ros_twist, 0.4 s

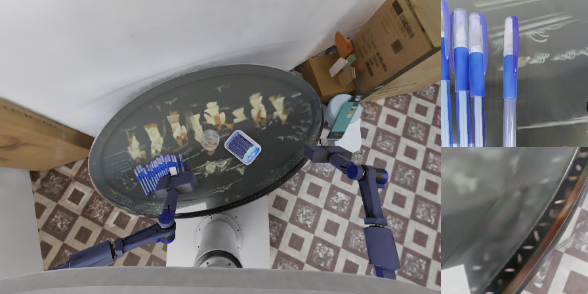R 427 -436 74, 50 -2 -86, 0 -100 2, 81. L 310 185 61, 66 5 -75, 24 -96 15, 69. Base. Head 0 76. Camera 217 0 932, 22 0 -97, 2 -100 0

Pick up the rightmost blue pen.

right_twist: {linear: {x: 0.000, y: 0.000, z: 0.000}, angular: {x: 0.00, y: 0.00, z: 0.00}}
right_gripper: {position: 0.081}
left_twist: {linear: {x: 0.008, y: 0.004, z: -0.031}, angular: {x: 0.03, y: -0.05, z: 0.00}}
left_gripper: {position: 0.020}
cmd_vel: {linear: {x: 0.000, y: 0.000}, angular: {z: 0.000}}
head: {pan: 0.00, tilt: 0.00}
